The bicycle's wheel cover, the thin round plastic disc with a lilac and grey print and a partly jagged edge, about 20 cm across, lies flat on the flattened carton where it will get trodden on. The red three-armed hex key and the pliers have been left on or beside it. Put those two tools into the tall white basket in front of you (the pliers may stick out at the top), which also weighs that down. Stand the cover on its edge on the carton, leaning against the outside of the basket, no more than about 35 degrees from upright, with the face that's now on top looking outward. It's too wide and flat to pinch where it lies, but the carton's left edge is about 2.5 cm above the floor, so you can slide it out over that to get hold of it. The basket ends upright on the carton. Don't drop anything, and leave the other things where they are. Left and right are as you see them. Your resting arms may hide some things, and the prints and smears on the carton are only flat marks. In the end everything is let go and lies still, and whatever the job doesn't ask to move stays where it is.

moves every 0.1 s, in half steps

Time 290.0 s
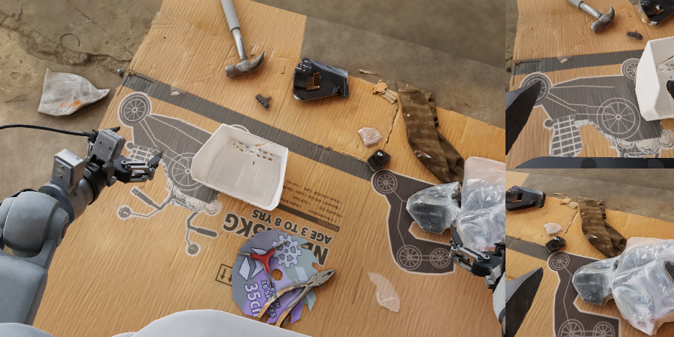C571 R604745308500556583600503498102e585678160 L447745351539559571587501451101e398685210

L512508489499508502500
L523516478497514505500
L538532462496526509489
L552544450495534514489
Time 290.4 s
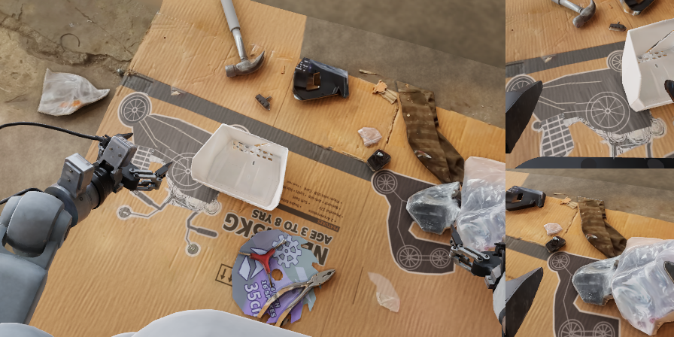C571 R604745308500556583600503498102e585678160 L453749346546562564579504439096e394683212

L560552440492540516483
L570554433490546517488
L569552436492548516484
L569550438494548516489
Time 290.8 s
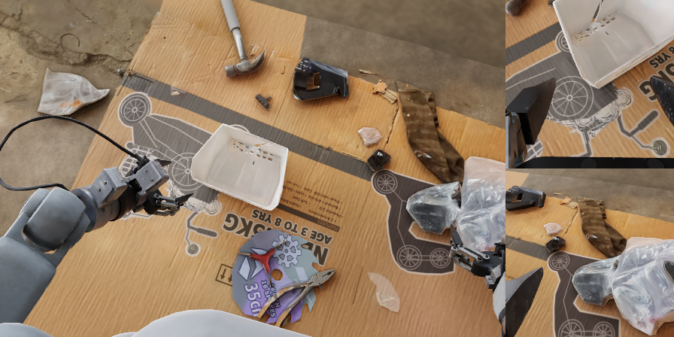C571 R604745308500556583600503498102e585678160 L466760332555572543554508416077e386679222

L569552436492548518484
L571552437492548516489
L571550437492548516484
L569552438492548518489
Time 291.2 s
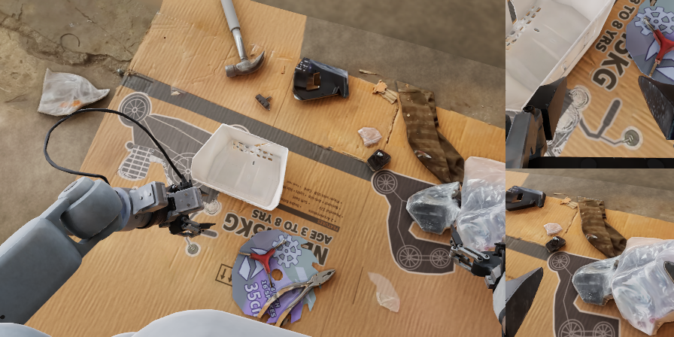C571 R604745308500556583600503498102e585678160 L480771318556581518521508402059e385680236

L571550437494548516484
L573552437494548516489
L567550445493544514490
L560544452493538514494
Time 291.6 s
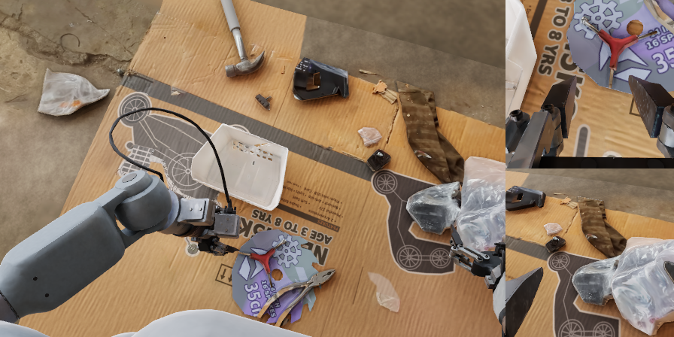C571 R604745308500556583600503498102e585678160 L493781305549587496487503401044e392685250

L539536468497528511500
L531526476498520507500
L512516489499510504500
L506506499
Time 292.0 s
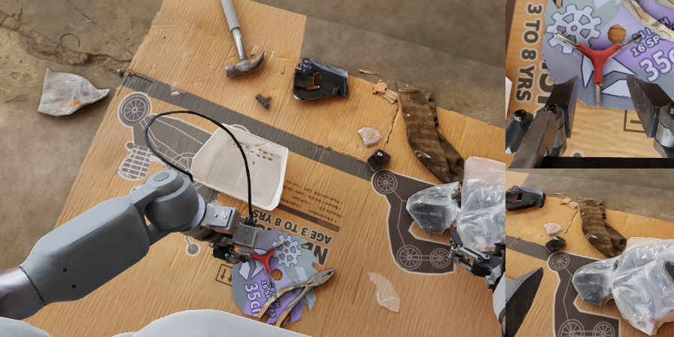C571 R604745308500556583600503498102e585678160 L498785300544589489476501403042e397688256

L500502502
hold
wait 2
L504516499500502500500
L508534498498504500500
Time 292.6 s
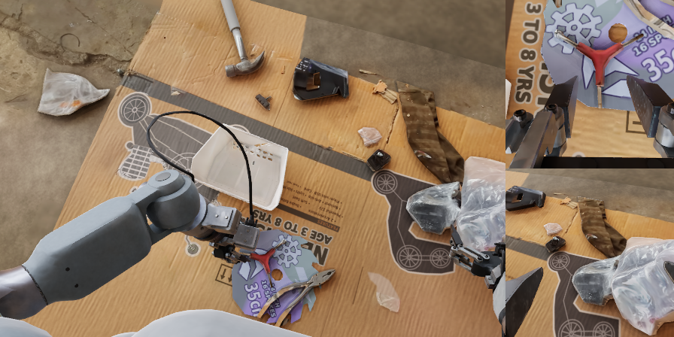C571 R604745308500556583600503498102e585678160 L498788300544589489474501403042e399689256

L508542498
L504540501500502500500
L504532501
L502526500
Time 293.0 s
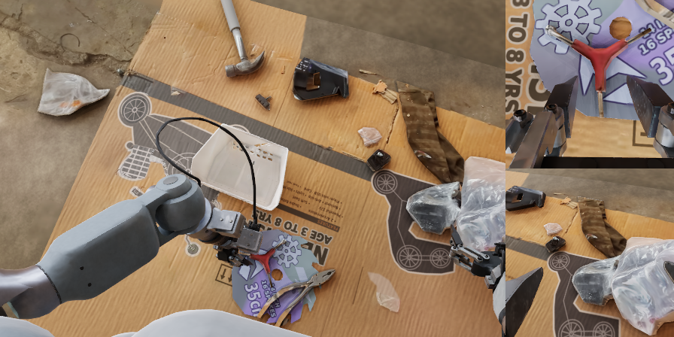C571 R604745308500556583600503498102e585678160 L500795300544589488473500404042e402691257

L502520501
L502518500
L502510501
L502510501
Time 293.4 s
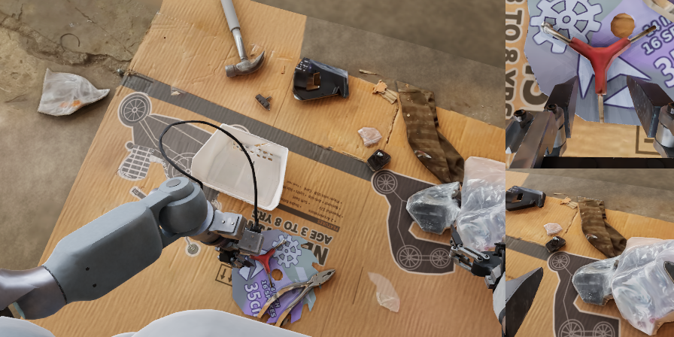C571 R604745308500556583600503498102e585678160 L500798300544589488473500404042e404692257

L500512502
L502516500
L502514500
L500508502500500500460
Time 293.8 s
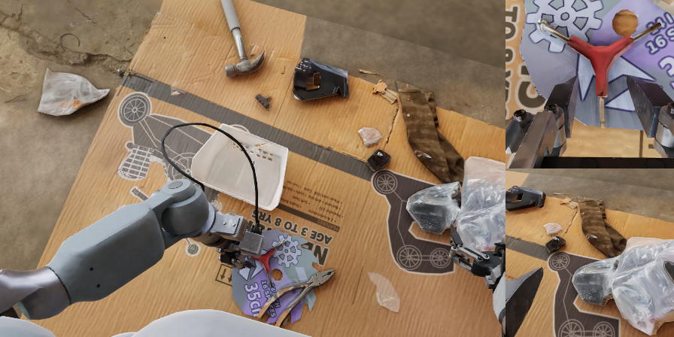C571 R604745308500556583600503498102e585678160 L501800299544589488473500404036e405693257

L499502502500500500460
L500500502500500500470
L500500502500500500490
L500500502500500500491
L500500500500500500491
L500500500500500500491
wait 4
L500480500
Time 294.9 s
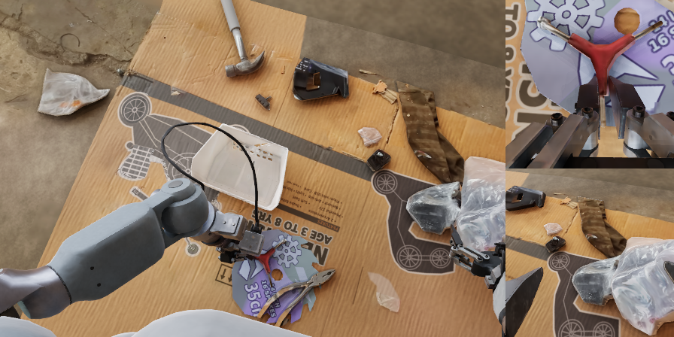C571 R604745308500556583600503498102e585678160 L500800300543589487473500404010e405693257

L500462500
L502428501504502499491
L502408500506504501491
L504386509511506502491
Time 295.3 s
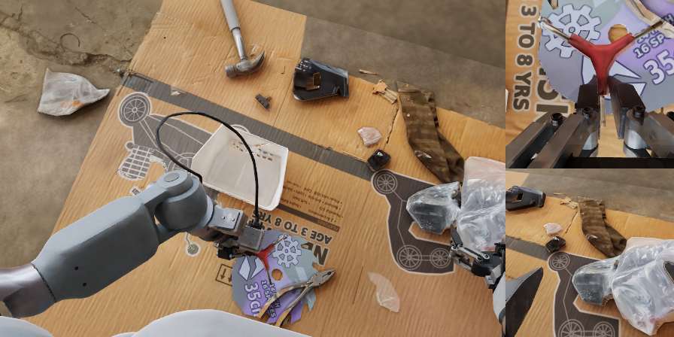C571 R604745308500556583600503498102e585678160 L499786300542590489471502404010e400689258

L503376520513506501491
L499388556513506501491
L493406590515506503491
L485422615515504504491
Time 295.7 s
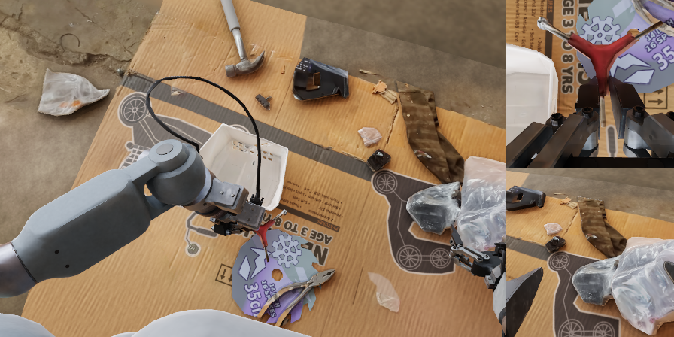C571 R604745308500556583600503498102e585678160 L498766312539592494467508406010e396684265

L481432618513504503491
L480438620513504503491
L477440619512502505491
L481456608511502503491
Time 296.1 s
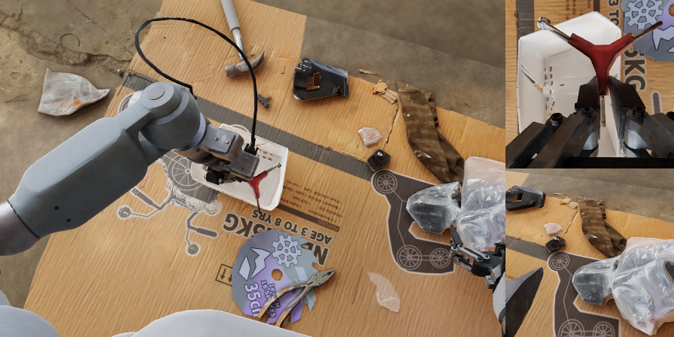C571 R604745308500556583600503498102e585678160 L494754334537593500463515408010e398680277

L482472597513504503491
L488508552509502504491e503484528
L498534517e499492513
L497532495
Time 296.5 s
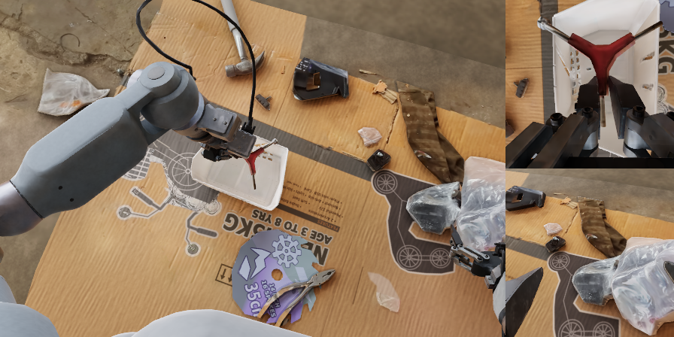C571 R604745308500556583600503498102e585678160 L493755344535593505462520410010e399678282

L498512499
hold
hold
L502518501
L503538503
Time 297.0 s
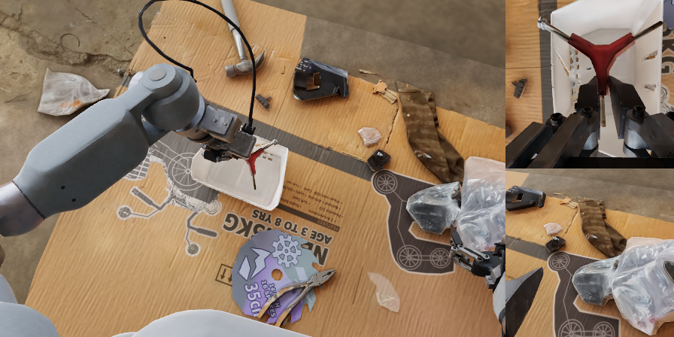C571 R604745308500556583600503498102e585678160 L493758345535593505462520410010e400678282

L499560504500502500491
L497574505
L496560501
L496560501
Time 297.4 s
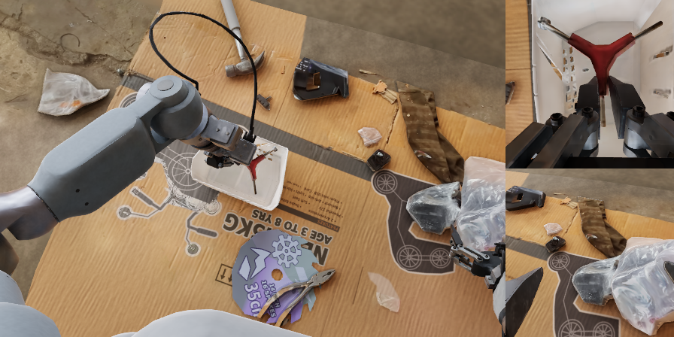C571 R604745308500556583600503498102e585678160 L494770346536593505461520410010e404681281

L500566508
L497562503
L497554503
L497548505
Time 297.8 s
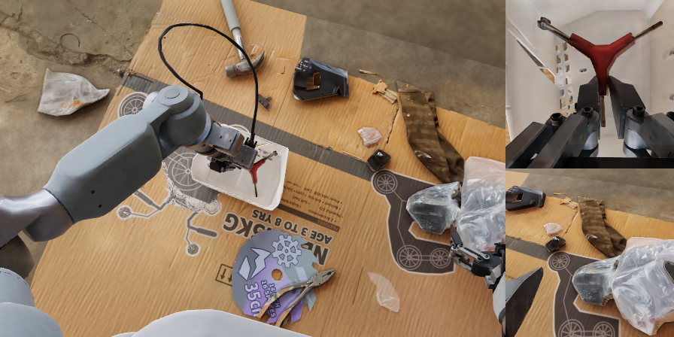C571 R604745308500556583600503498102e585678160 L494781347536593505461520410010e408684281

L497542503
L497522503
L497518505
L501518506
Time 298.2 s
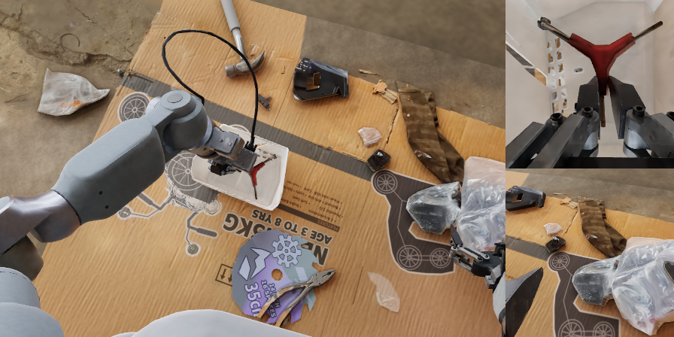C571 R604745308500556583600503498102e585678160 L494786348535593505461520410010e410685281

L499520502
L499512502
L499510504
L501512506
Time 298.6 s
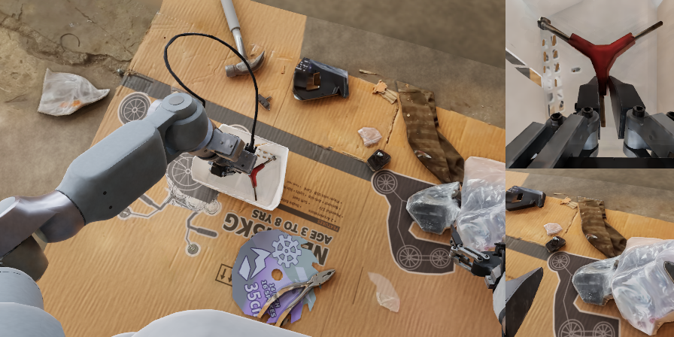C571 R604745308500556583600503498102e585678160 L494789348535593505461519410010e412686281

L501514504
L499514502
L499510502
L499504502502500500519
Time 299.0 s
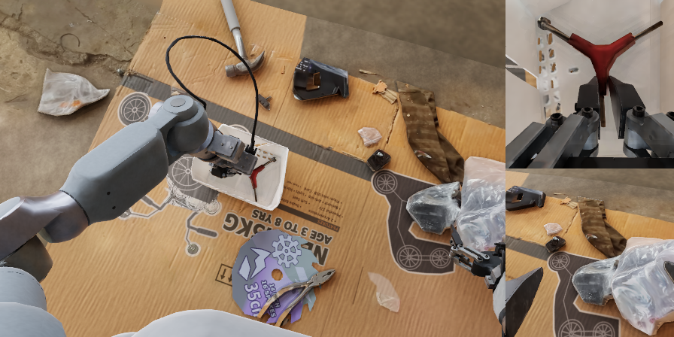C571 R604745308500556583600503498102e585678160 L494792348535593505461520410011e413687282

L499500504502500500519
L498500500500500500515
L498500500500500502505
hold
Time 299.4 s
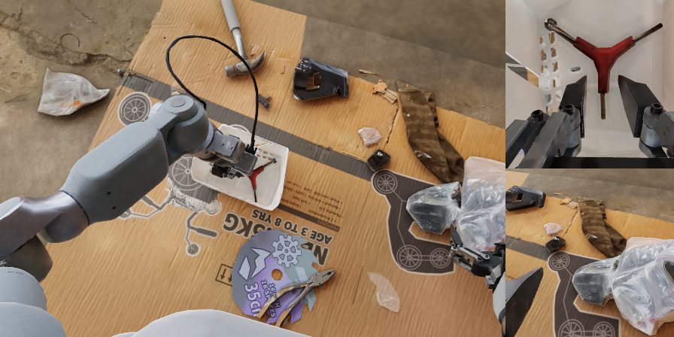C571 R604745308500556583600503498102e586678160 L494792349535593505461520410027e413687282

hold
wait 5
R487506497499492496500 L500482498
R473512492496484493500 L499464494
R455524484493474487495 L498434490
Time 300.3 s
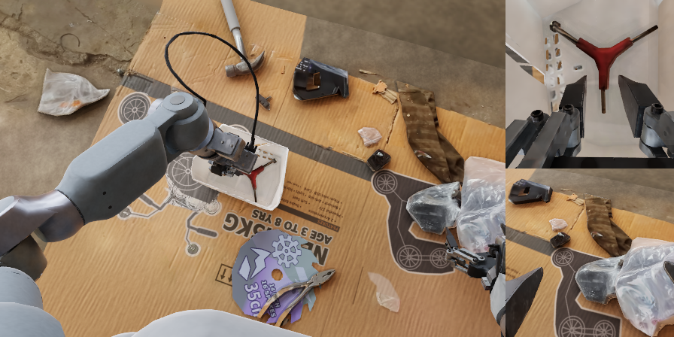C571 R601746308496557582600498506102e589676160 L493787348534594506461520410027e410685281

R441532479489466482495 L498416484
R430538476487458481492 L475406475496484493500
R424536477488454478495 L452408464493468487500
R425532479488454478494 L416446451491460488507
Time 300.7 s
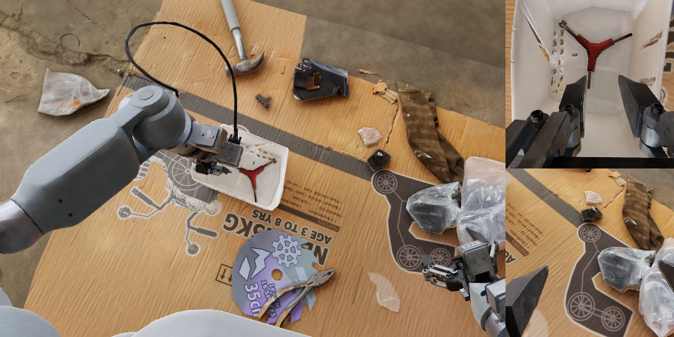C571 R587754303482566573592485536094e599671163 L486769343538592508477518404028e396680273

R425532479488452478500 L406476443491458488507
R428530483488452478494 L393494431489458488511
R430528482488452478495 L393494433491458488508
R430528482488452476494 L390494436489458490511
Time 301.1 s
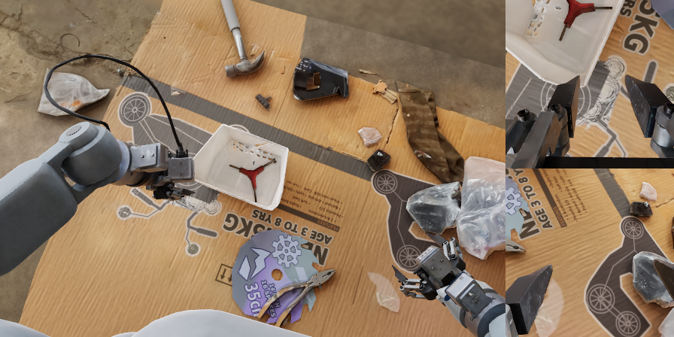C571 R575760299472574560574476563089e608668170 L468767333543589514505513401039e380673255

R430528484488454476500 L389494434489458490507
R428526485488454478494 L405506447490462492508
R430524484488452478500 L423520455490464492505e487482415
R433526486488452478494 L459534477494472493500e508512440
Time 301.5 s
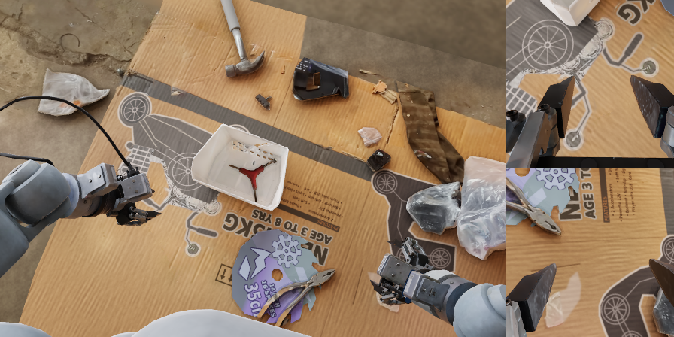C571 R560767294468586540538473588082e612671184 L449768322544587520535504407049e373665236

R431526486490454478500 L485544489495480495500
R426528485490454478494 L498528499497490497500
R425530481488454478500 L498510500
R426530483488454478494 L497500505
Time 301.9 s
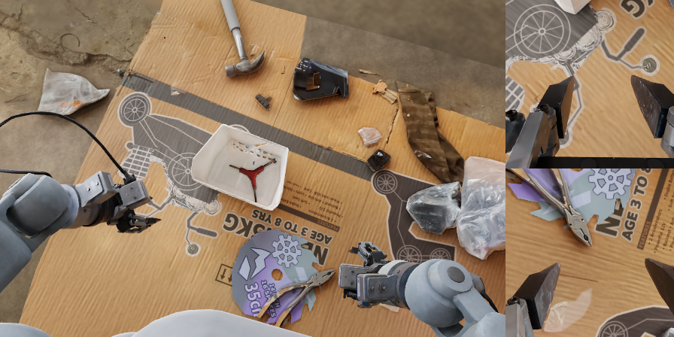C571 R545773290474594522502477597075e610678198 L449773320545587521541501409049e375668233

R425532481487452479495 L499500502
R421534480487452479494 L497500503
R423538482488454478500 L497500503
R431536480489458480500
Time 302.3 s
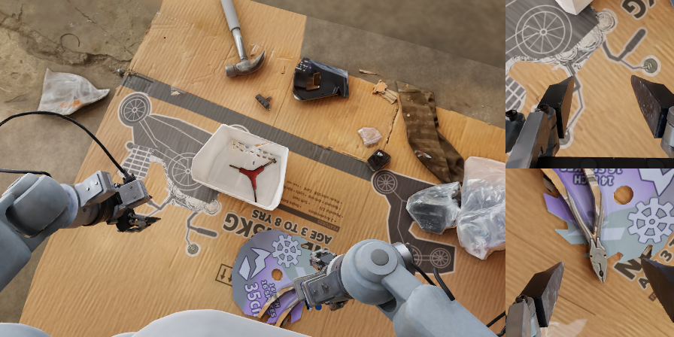C571 R530780286484599506466489593070e602686215 L448773321545587522541501409049e375668233

R442534483489460480500
R460528489492470485500
R471520493495480489500
R493512496498490492500
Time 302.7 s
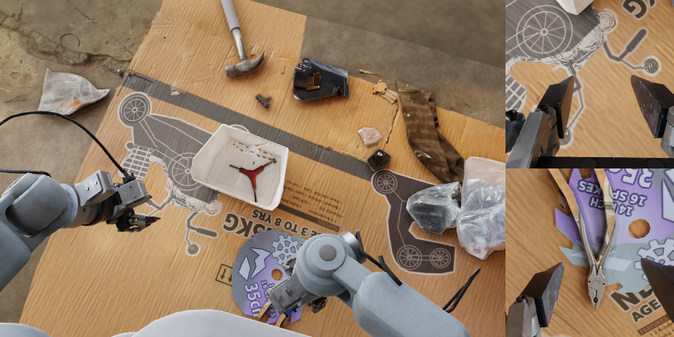C571 R522785283494600499448497586069e595690226 L448772321545587522541501409049e375668233

R496504499e502494518
Re507492513
R505500503
hold
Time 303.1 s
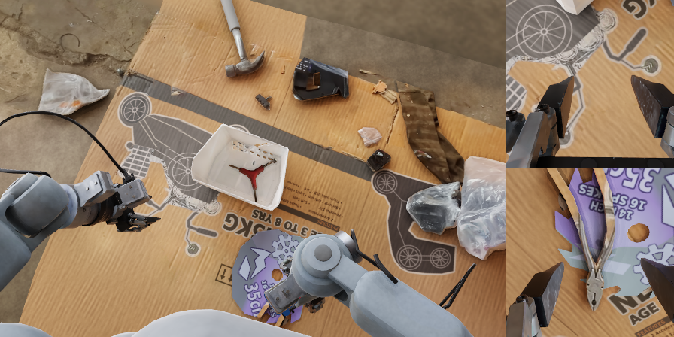C571 R521785283494600499447497585069e595690228 L448773321545587522541501409049e375668233

hold
R502518500
R502534500
R499544494
R496542493
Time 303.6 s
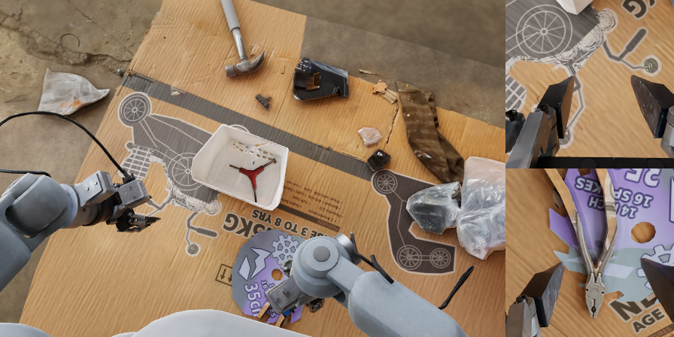C571 R522792284494600500448497585069e594691228 L448773321545587522541501409049e375668233

R498532492e495500514
R499526494e499498515
R500520502
R500518502
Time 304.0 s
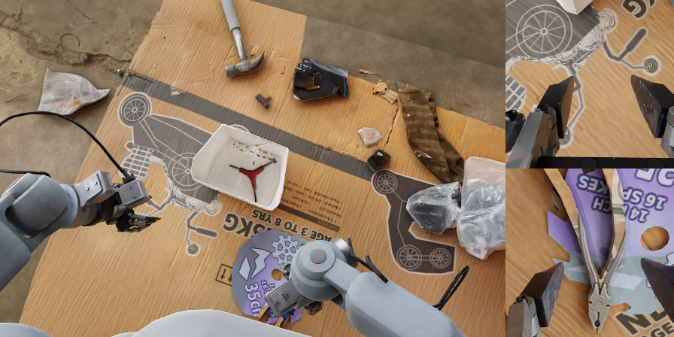C571 R522797283495600500448497585069e593691229 L448773321545587522541501409049e375668233

R496510499
R495510497
R495514497
R497516497
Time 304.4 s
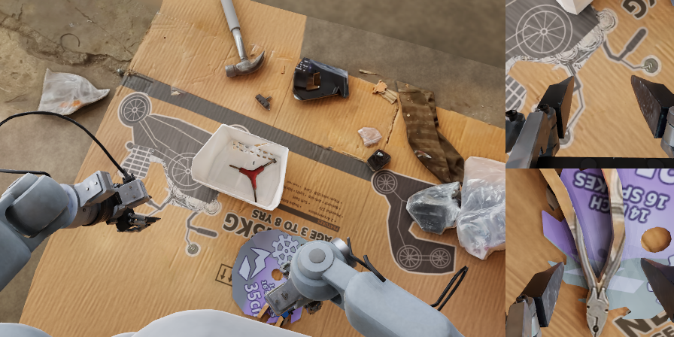C571 R522799283495600500448497585069e592691229 L448773321545587522541501409049e375668233

R497516497
R495508497498500500460
R495504495498500500460
R495500497498500500460
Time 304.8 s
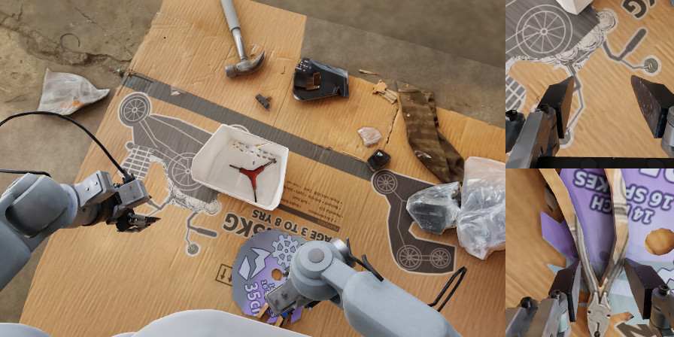C571 R522800283495600499448498585039e591692230 L448773321545587522541501409049e375668233

R497500497498500500461
R497500497500500500463
R497500497500500500463
R497500497500500502463
R497500497
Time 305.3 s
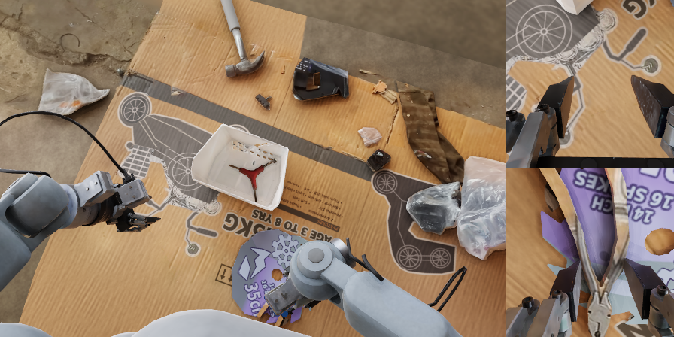C571 R522801283494600499448498585038e591692230 L448773321545587522541501409049e375668233

Re504496507
Re502496508
hold
hold
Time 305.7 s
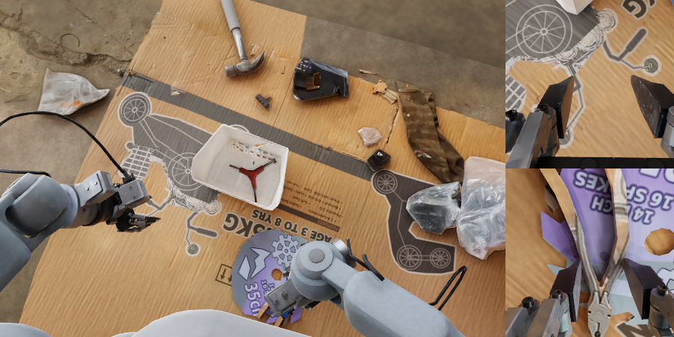C571 R522801283494600500448497586038e592691230 L448773321545587522541501409049e375668233

hold
R498478499
R496458501
R485432532502510508490
R475416566504520516490
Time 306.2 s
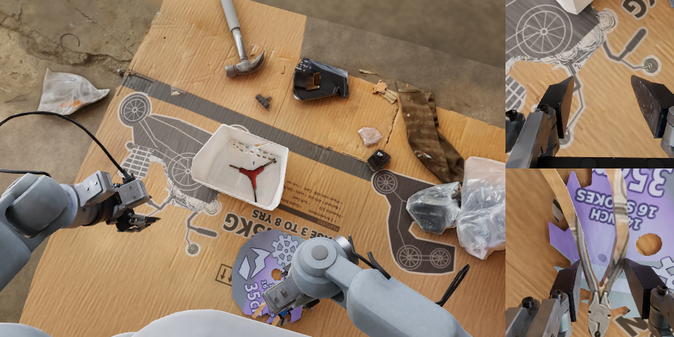C571 R520794282492600498450498587038e594690230 L448773321545587522541501409049e375668233

R467406594507528521490
R462406604508532525490
R459406609508534525490
R455406610508534525490
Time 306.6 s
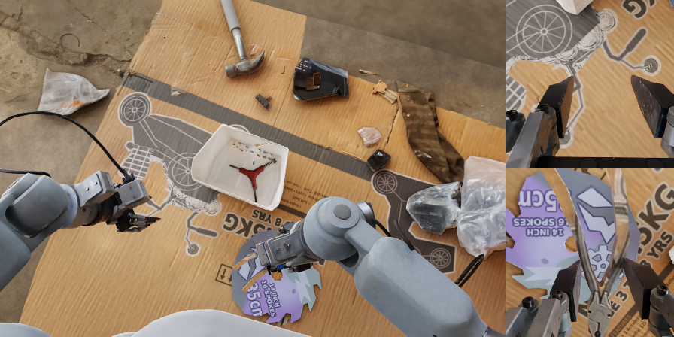C571 R511774302474596505475488596038e593690233 L448773321545587522541501409049e375668233

R455406610509534527490
R459406609509534527490
R458406607508534525490
R456406607506534525490
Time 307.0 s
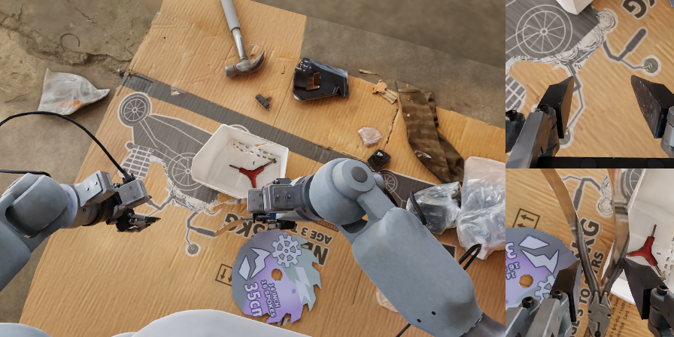C571 R501756321458589517501482598038e587692237 L448773321545587522541501409049e375668233

R458408607506534525490
R463410608506534525490
R466426595506532525490
R469440586506532523490
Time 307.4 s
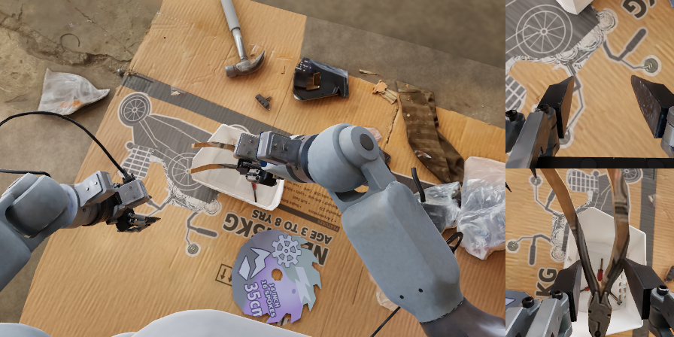C571 R492740341448580531527481594038e577695240 L448773321545587522541501409049e375668233

R487492548504526517490e450524479
R498534517503518512490e463526458
R504538499498510507490
R502512501
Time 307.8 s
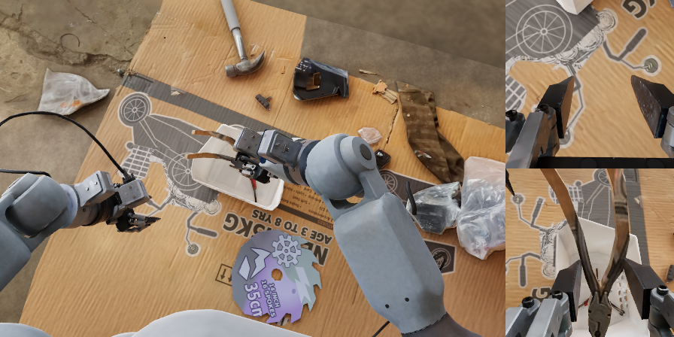C571 R491745344446576537538483591038e571699235 L448773321545587522541501409049e375668233

R502492510
R504492507
R502492508
R501494506
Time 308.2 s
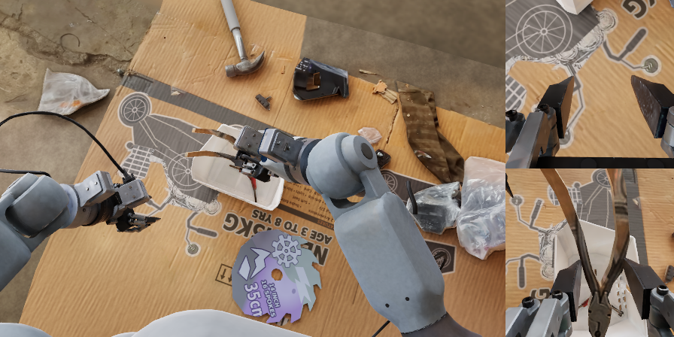C571 R491744344446576537539483591038e570699235 L448773321545587522541501409049e375668233

R501496504
R500498502
R500498502
hold
R501516504
R501536506
